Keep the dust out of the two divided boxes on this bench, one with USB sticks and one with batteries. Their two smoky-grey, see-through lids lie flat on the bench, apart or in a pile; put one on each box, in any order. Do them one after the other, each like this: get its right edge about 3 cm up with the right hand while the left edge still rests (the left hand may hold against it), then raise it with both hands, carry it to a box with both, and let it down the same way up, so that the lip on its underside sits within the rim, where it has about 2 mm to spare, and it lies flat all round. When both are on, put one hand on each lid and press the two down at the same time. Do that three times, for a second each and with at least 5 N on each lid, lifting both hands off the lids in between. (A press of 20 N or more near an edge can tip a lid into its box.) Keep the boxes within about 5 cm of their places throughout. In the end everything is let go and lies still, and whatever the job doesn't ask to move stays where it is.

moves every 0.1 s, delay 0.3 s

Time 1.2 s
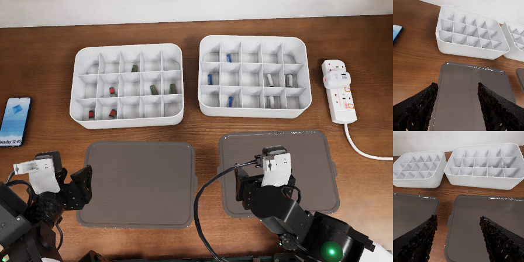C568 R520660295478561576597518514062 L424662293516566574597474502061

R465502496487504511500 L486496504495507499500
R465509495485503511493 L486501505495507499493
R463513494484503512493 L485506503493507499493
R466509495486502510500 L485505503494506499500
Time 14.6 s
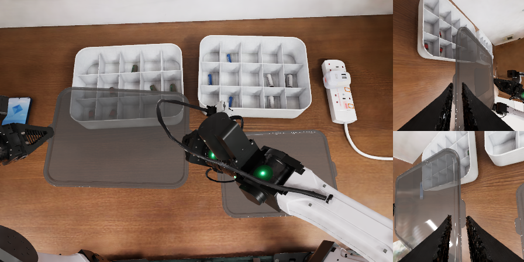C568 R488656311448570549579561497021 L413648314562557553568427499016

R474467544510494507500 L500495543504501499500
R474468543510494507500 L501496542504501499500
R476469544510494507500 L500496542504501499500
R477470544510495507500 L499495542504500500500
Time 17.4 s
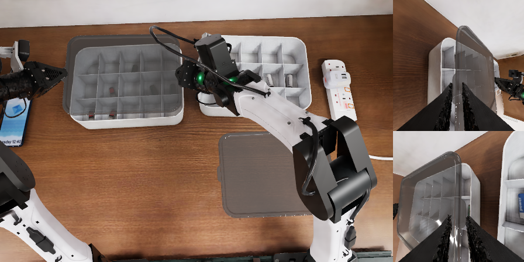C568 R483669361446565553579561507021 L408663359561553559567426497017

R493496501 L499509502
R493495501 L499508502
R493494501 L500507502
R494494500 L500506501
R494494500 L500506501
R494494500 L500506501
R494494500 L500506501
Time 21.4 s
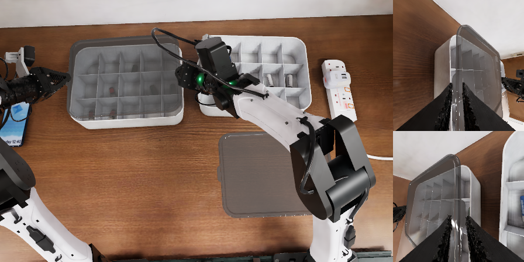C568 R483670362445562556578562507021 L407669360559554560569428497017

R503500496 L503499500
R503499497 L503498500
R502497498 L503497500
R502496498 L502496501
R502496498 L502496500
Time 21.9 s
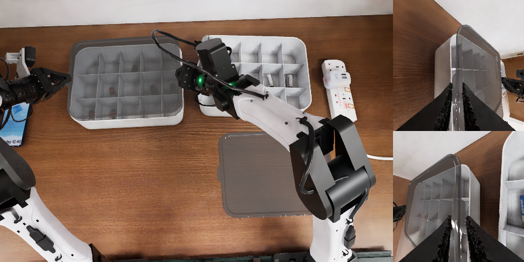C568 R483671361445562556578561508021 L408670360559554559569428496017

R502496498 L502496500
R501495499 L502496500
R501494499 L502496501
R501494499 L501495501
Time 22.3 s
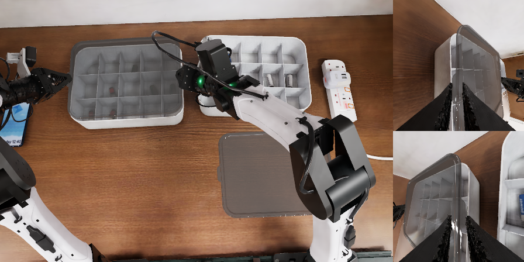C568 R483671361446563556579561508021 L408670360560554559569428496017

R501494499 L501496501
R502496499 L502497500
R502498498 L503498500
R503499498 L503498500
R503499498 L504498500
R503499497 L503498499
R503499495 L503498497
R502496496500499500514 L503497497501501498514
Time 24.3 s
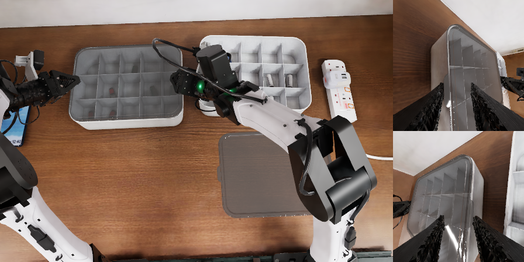C568 R481672358441561554576563512043 L411673359562554557569428494043

R514503505499504497500 L488495500501497499500
R514503505499504498500 L489495500
R514503505499504498500 L491495500
R514503505499504497500 L492495500
R514503505499505497500 L492495501
R514503506500505497500 L492495501
R514503506500505497500 L492495501
R515503506499505497500 L492495501
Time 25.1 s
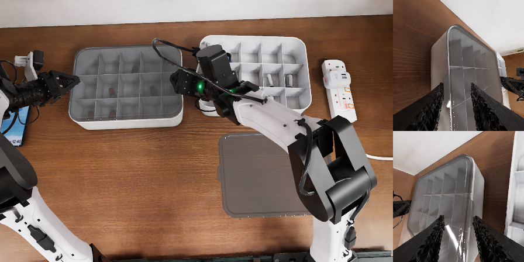C568 R481672358441561553576563512043 L411673359562554558569428494043

R515503506499505497500 L492495501
R515503506500505497500 L493495501
R515503506500505497500 L493496501
R515503507500506497500 L494497501
R516504507500506497500 L495497501
R516504507500506497500 L495498502
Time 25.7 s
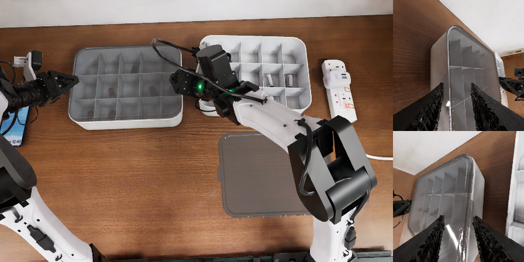C568 R481672358440560553576564513043 L410673358562552558567426494043

R516504507500506497500 L495498502
R516504507500506497500 L495498502
R516503507500506497500 L495498502
R516503507499506496500 L495498502
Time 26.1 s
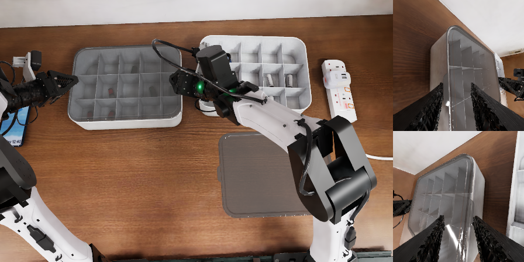C568 R480672358440560553576564513043 L410673358562552558567426494043

R516503507499506496500 L495498501
R516503507500506497500 L496499501
R516502508500506497500 L497500500
R517503508500506497500
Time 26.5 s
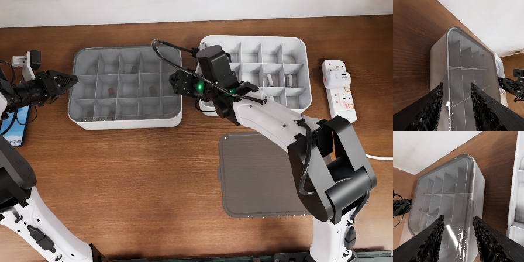C568 R480673358440561553576564513043 L410672359562552559567426494043

R517502508500506497500
R517503508500506497500
R517502508500506497500
R517503508500506497500
R522488509502506498500 L490494502501500502500
R527474509504506499500 L483488504
R528469510505506499500 L481488504502500503500
R530467513505507499500 L485487501503501503500
R530471515503508498500 L490485499
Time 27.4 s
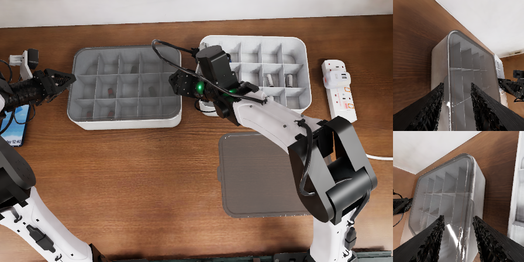C568 R480670357439559553575565515043 L407670360561552559568427495043

R536482513500509496500 L500476494
R540484512500509496500 L508468490503502502500
R539484513501509496500 L512468489504502502500
R549488507501510494500 L523465483503502505500
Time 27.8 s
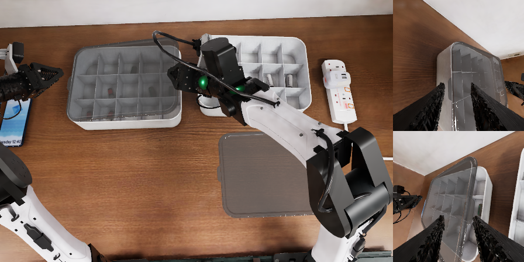C568 R482659354436556553573566518043 L402664360560553560569428495043

R557496501499510492500 L535469477501502506500
R564501496498510491500 L541476474499501507500
R565505495498510490500 L545484475497501507500
R564509493497510490500 L547490474496501506500
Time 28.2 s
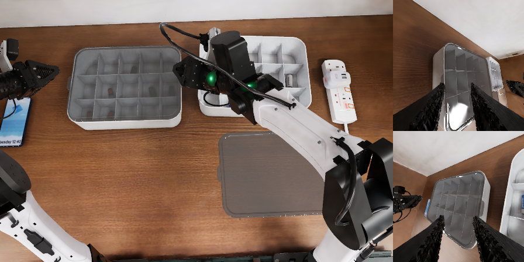C568 R487652352436556553573566519043 L405657356558553561571430493043

R563512491497509489500 L545495473495500506500
R551513498498509491500 L531497480496500504500
R550514498498509491500 L531498480496499504500
R553516494497509491500 L535501477496499505500
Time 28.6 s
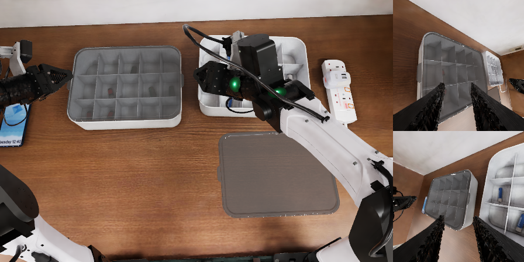C568 R501649345440559554577562517043 L419653348556558559575435493043

R561518490496509490500 L544502472495500505500
R563515489497509490500 L545499472496500506500
R561516488497508490500 L543501472496499506500
R559518487497508491500 L541504471496498505500
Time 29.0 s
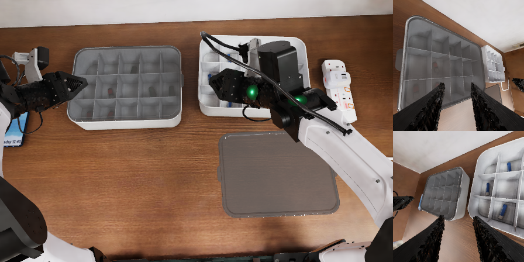C568 R511650340443562554579559516043 L430653342554562558578438494043

R559520486497508491500 L541507471495498505500
R558521485496508490500 L540508471495498505500
R558521484496507490500 L539509472495497505500
R557521484496507490500 L538510472495497505500
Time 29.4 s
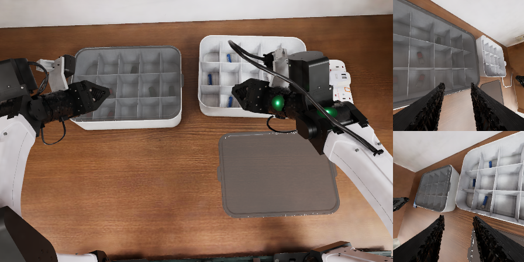C568 R522650335446563555581557515043 L442653336551564557581441493043

R556522483496506491500 L537511471495497505500
R555522482496506491500 L536511471495496505500
R554523481496506491500 L535512472496496505500
R553523481495506491500 L534513473496496505500
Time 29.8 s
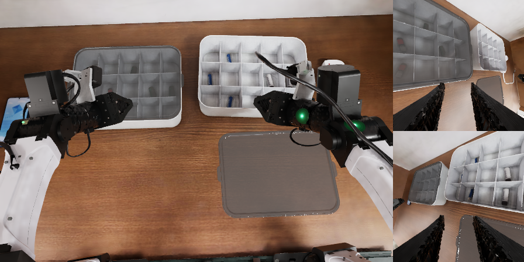C568 R536652327450566555584553513043 L457654327549568554583445494043

R552524480495505491500 L533515472495495505500
R552525479495505491500 L532516473495495505500
R551526478495505491500 L531516473496495506500
R550526477495505491500 L529516474496494506500
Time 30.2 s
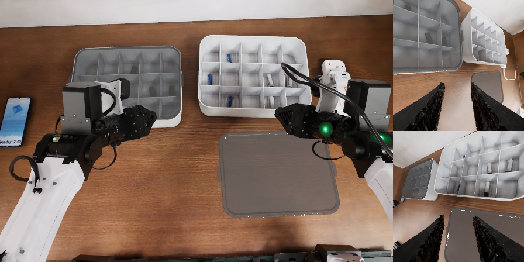C568 R547655322453568556586550511043 L469656320548571552585447494043

R548526477494504491500 L527521475495494507500
R545527477493504491500 L524525477494494508500
R543528477493503492500 L522530478493494509500
R543533476491503493500 L524530480494494509500
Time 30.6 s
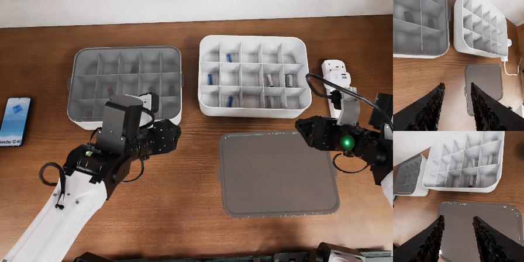C568 R560659316458571556589545509043 L484659312546575548587451495043

R543538474490503494500 L526528480495494509500
R541542473488503495500 L525522482497494508500
R539542471488503496500 L524522483498494507500
R537540472490503497500 L524521485500494505500
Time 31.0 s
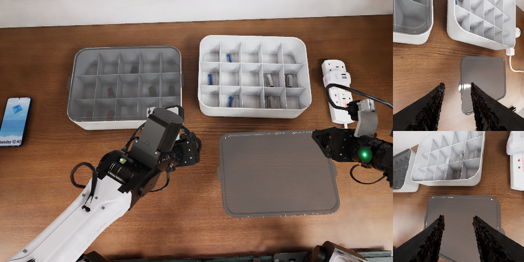C568 R569663311462574556591541508043 L494666306541580543590455498043

R534537472491503497500 L523519486501495504500
R525531476491502498500 L513514491501495504500
R519530479492502499500 L505516493501495504500
R515531481492502500500 L503517495502496503500
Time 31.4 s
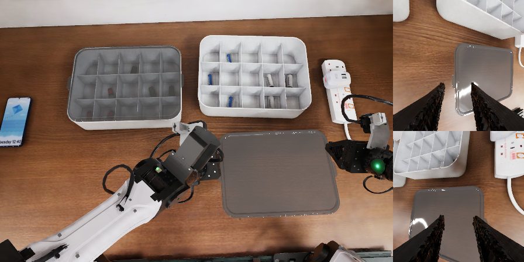C568 R579671306464577553592539506043 L505673300537583541591459500043

R514532481492504500500 L503519493501497503500
R513529482492504501500 L498522490500498505500
R513526482491505501500 L495523489499498506500
R512525482491505501500 L494521489500498506500
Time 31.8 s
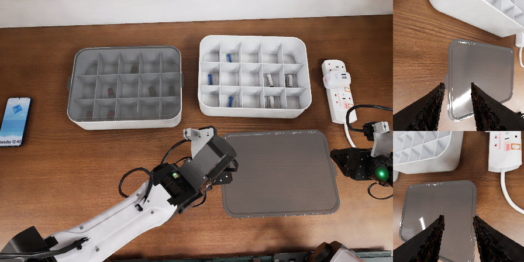C568 R582676304464577553593537508043 L510676299537583543591458502043

R511524483491505501500 L494519490500499505500
R511524483491505501500 L494519490500499505500
R511524483491505502500 L494518490500499505500
R511523482491505502500 L494518489500499505500
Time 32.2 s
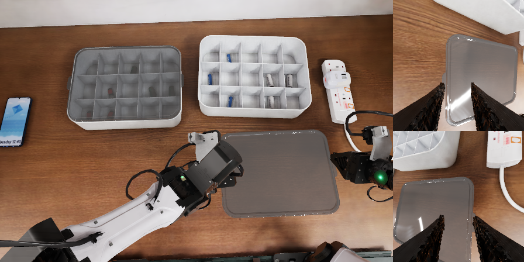C568 R583679303464577553593537509043 L511679298536583543591459502043

R509521483491505502500 L492515491500499505500
R508518484492505501500 L491513492500499505500
R508517484492505501500 L490511493500499505500
R508516484491506501500 L490511493500499505500
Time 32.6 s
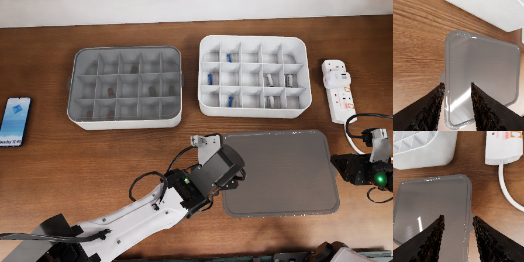C568 R584681303464577553592537509043 L512682297536583542591459503043

R508516484491506501500 L491511493500499505500
R508516484491506502500 L491511492500499505500
R508516484491506502500 L491510493500499505500
R508516485491506501500 L491509493500499505500
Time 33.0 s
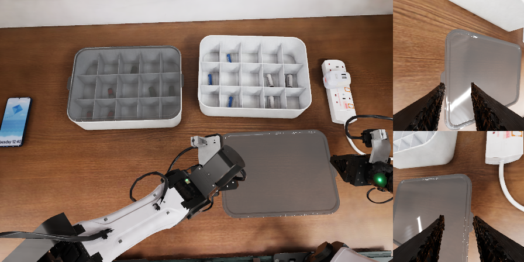C568 R584681303464577553593537509043 L512682297536583542591459503043

R508515485491506501500 L491509493500500505500
R508516484491506501500 L491509493501500505500
R508516484491506502500 L491509493501500505500
R508516484491506502500 L491509493500499505500
R508515485491506501500 L491510492500499505500
R508515485491506501500 L491509493500500504500
R508515484491506501500 L491509493500500505500
R508515484491506501500 L491509492500500505500
R500500500500500500500 L500500500500500500500
hold
R502502497
R506506493496503500500
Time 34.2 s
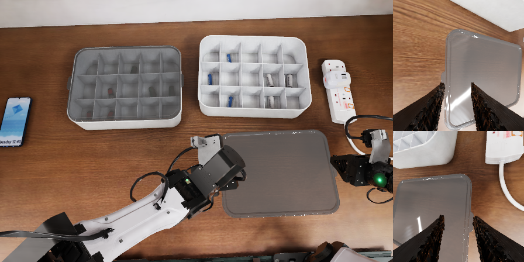C568 R584681303464576554593537510043 L512682297535583542591460503043

R508507492495504499500
R508508492495504499500
R508508492494504499500
R508509491494504499500
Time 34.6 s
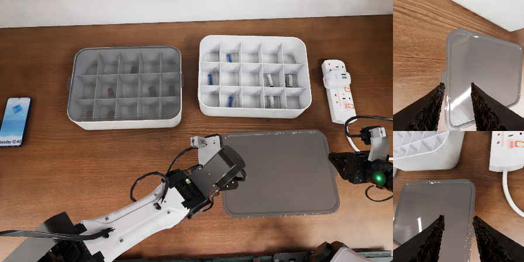C568 R582679305462574556592537514043 L512682297535584542591460503043

R508509491494504499500
R508509490494504499500
R508509490494504499500
R509511489493505499500 L499501499
R510513487491506500500 L499502499502499501500
R510516486490506500500 L498503499
R511517485490507500500 L496505498502499502500
R512519483489507500500 L494507497503498503500
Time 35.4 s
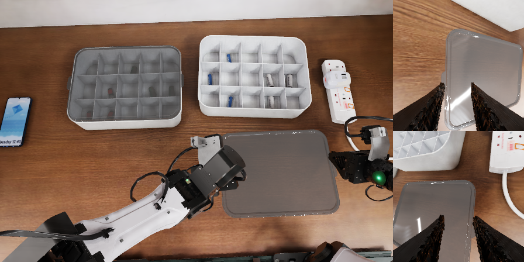C568 R582679305462574556592537514043 L513682297536583543591459503043

R512521482488508500500 L492509496503498504500
R512523481487508500500 L490512495502498505500
R513525479486509500500 L488514495502497506500
R513526478485509500500 L488514495502497505500
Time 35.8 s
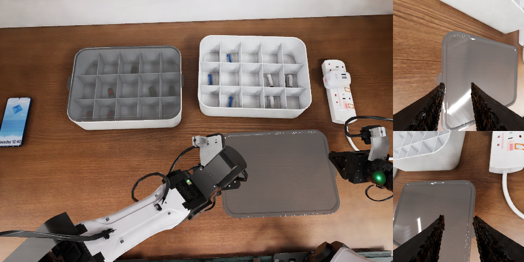C568 R582679305462574556592536514043 L514681298537581545591458502043

R514527478485510500500 L487515495502498506500
R514527478485510501500 L486516494502498506500
R514527477485510501500 L487515494502498506500
R514526477485510501500 L487515494502497506500
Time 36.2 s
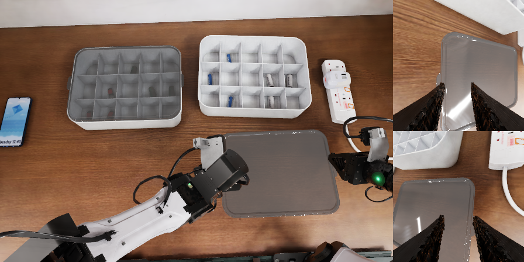C568 R583681304463575554592536512043 L513682298536580547591458502043

R513525477485510501500 L487515495502497506500
R512526479486509501500 L488516495501498506500
R511527479487509501500 L488517495500498506500
R510527480487508501500 L488516495500498505500
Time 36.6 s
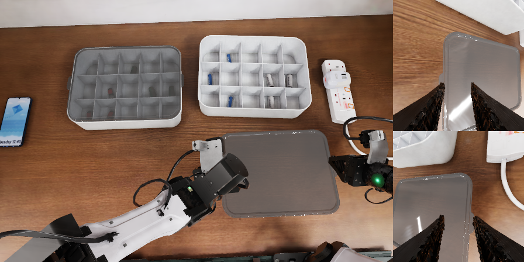C568 R584683302464577552592537509043 L513683297534579550591459502043

R510527480488508501500 L488516495500498505500
R510527481488508500500 L489516495500499505500
R509527480488508501500 L489516495500499505500
R509524480488508501500 L489515494499499505500
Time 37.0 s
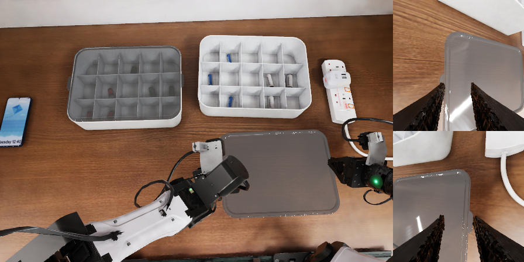C568 R584686302465578552593537508043 L513684298534579551592460502043

R509521480488508501500 L488514494499499505500
R510519480488508501500 L489513494499499504500
R510518481488508501500 L489512494500499504500
R510518481488508501500 L489512494499499504500
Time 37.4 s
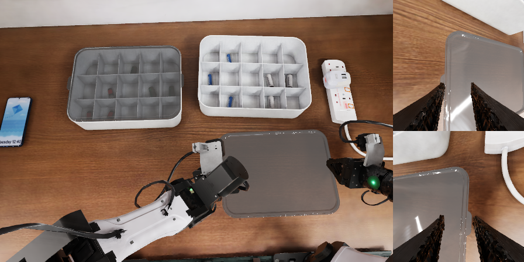C568 R584688302465578552593537508043 L513685298533579551592460502043

R510518481488508501500 L489512494499499505500
R510518481488507501500 L489512495499499505500
R510518481488507501500 L489511495499499505500
R507515484490506500500 L489511495499499504500
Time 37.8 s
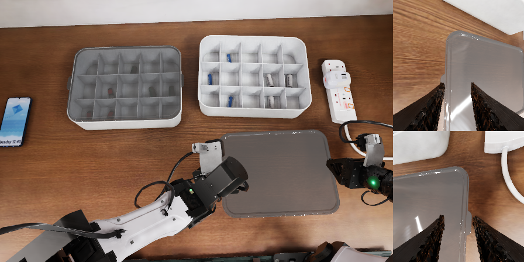C568 R585688302465578551593537506043 L513685298534579551592460502043

R506512486492505500500 L490511495500499504500
R506512487492505500500 L489511495499499505500
R506512487492505500500 L489511494499499505500
R505511487492505500500 L489511495499499505500
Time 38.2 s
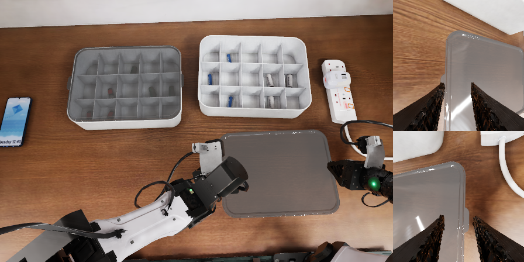C568 R585689300466580550593538504043 L513685298534579551592460502043

R505511487492505500500 L489511495499499505500
R505511487493504500500 L489511494499499505500
R505511487493504500500 L489511495499499505500
R505511487493504500500 L489511495499499505500
R505511487493504500500 L489511495499499505500
